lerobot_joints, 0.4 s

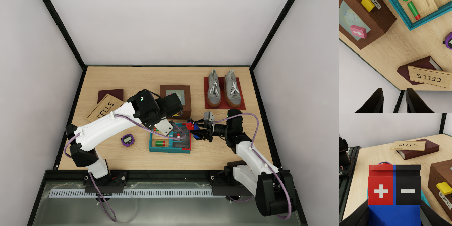R joints 8 55 18 8 -68 -21, 196 -122 182, 20 96 -18, 97 -22 -9, 42. L joints -64 95 107 -92 -29 66, 207 63 289, 52 8 -85, -69 63 -36, 26. Camera -179 -1 961, 50 -1 -86, 0 -100 1
{"right_j1.pos": 7.8, "right_j2.pos": 54.6, "right_j3.pos": 17.5, "right_j4.pos": 8.4, "right_j5.pos": -68.0, "right_j6.pos": -20.7, "right_grip.pos": 46, "left_j1.pos": -63.7, "left_j2.pos": 95.4, "left_j3.pos": 107.4, "left_j4.pos": -92.2, "left_j5.pos": -29.3, "left_j6.pos": 65.7, "left_grip.pos": 28}

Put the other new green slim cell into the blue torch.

{"right_j1.pos": 7.8, "right_j2.pos": 54.6, "right_j3.pos": 17.5, "right_j4.pos": 8.3, "right_j5.pos": -67.9, "right_j6.pos": -20.7, "right_grip.pos": 0, "left_j1.pos": -53.9, "left_j2.pos": 95.7, "left_j3.pos": 99.4, "left_j4.pos": -90.9, "left_j5.pos": -19.3, "left_j6.pos": 61.1, "left_grip.pos": 28}
